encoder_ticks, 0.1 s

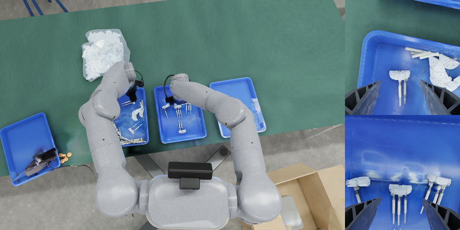R joints -9 -93 -38 -48 159 39 -40, 483 27 61, 8 1 -100, 22 -98 1, 52. L joints 3 -67 56 -45 -64 20 -48, 511 280 69, 1 -1 -100, -94 -35 0, 52. Camera -2 44 1268, 33 1 -94, 4 -100 0
1943,990,1616,1501,3856,2496,1598,52,2081,1282,2683,1535,1321,2279,1502,52

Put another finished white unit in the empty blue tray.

1938,985,1618,1509,3859,2498,1598,52,2070,1287,2686,1523,1323,2283,1501,53
